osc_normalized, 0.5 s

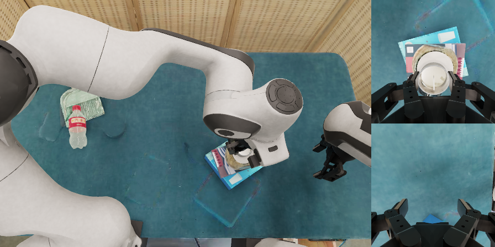R 299 -338 124, -18 18 -97, -97 12 20, 80. L 305 -112 154, 0 -1 -100, -45 89 -1, 46. Camera 79 35 871, 36 4 -93, 14 -99 1

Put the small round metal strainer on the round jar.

[0.000, 0.000, 0.000, 0.000, 0.000, 0.000, -0.89, 0.001, 0.001, -0.002, -0.004, 0.011, 0.000, -0.87]
